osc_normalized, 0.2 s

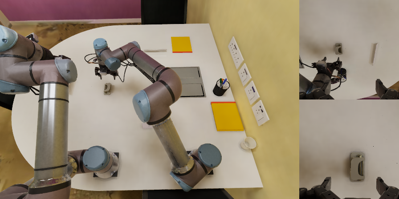R 559 302 132, -1 9 -100, 0 100 9, 88. L 380 429 476, 49 -1 -87, 3 100 0, 87. Camera -160 11 1043, 51 0 -86, -2 -100 -1

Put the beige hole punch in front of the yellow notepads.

[-0.001, 0.037, -0.124, 0.000, 0.000, 0.000, -1.00, 0.000, 0.000, 0.000, 0.000, 0.000, 0.000, -0.99]
